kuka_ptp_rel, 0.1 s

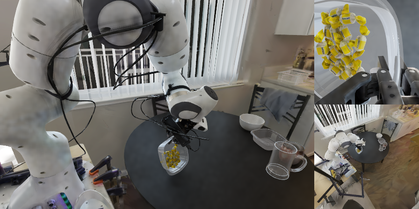R joints -55 34 46 -131 7 142 -27, 480 33 157, -12 51 -85, -14 84 52, 15. Camera 38 -508 652, 52 76 -40, 83 -56 0

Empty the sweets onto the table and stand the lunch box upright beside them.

PTP_REL {A1 -1.49, A2 2.68, A3 0.05, A4 2.31, A5 0.90, A6 -3.44, A7 -1.79}
GRIP(0.0)
